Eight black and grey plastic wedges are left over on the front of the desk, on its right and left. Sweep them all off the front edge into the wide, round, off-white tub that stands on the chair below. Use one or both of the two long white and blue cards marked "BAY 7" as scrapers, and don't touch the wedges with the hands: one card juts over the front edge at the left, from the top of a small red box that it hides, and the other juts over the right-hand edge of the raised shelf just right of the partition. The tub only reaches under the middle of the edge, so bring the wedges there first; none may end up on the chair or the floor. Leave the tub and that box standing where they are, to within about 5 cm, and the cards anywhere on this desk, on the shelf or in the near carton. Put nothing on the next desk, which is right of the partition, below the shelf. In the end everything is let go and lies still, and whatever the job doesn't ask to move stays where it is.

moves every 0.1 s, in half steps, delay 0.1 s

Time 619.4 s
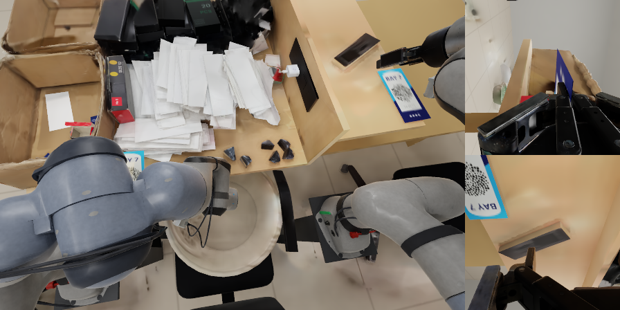C570 R612617359494587548401502485088e620578209 L423698283400500503500400500002e453589260

L498500498
L498500498
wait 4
L504470496504500486498
L509442493505500470498
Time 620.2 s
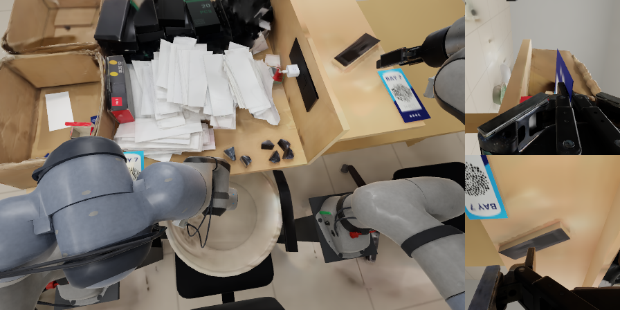C570 R612617359494587548401502485088e620578209 L423698283400500503500400500002e453588260

L519430488507498456498
L526428481508498447498
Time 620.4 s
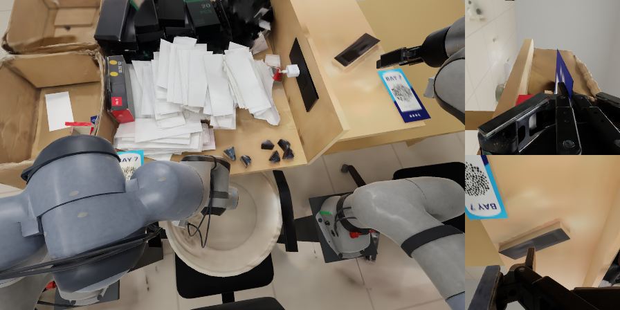C570 R612617359494587548401502485088e620578209 L424695283400508503492400498002e448582258

L529436475508496443498
L528450469508494443498
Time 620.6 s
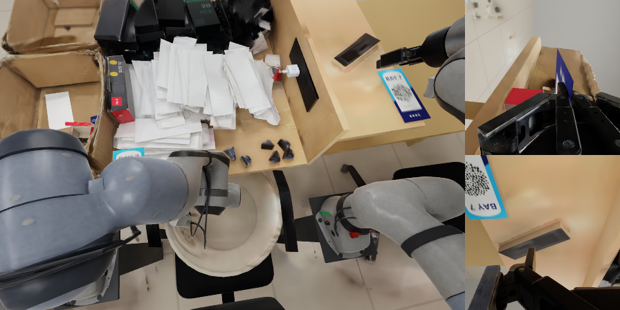C570 R612617359494587548401502485088e620578209 L427689283402522505478402496002e440572255

L526462463506492442498
L524470462506492444498
